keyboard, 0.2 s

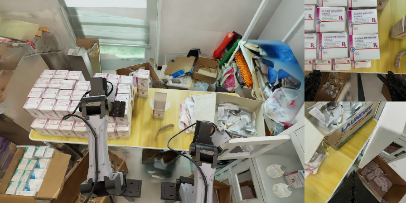R 295 747 266, 61 72 34, 49 0 -87, 0. L -166 669 396, 1 88 47, 100 2 -6, 92. Camera 970, 2 84 55, 100 -2 0

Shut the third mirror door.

R> d9 r6 w26 e5 l1 L> x1
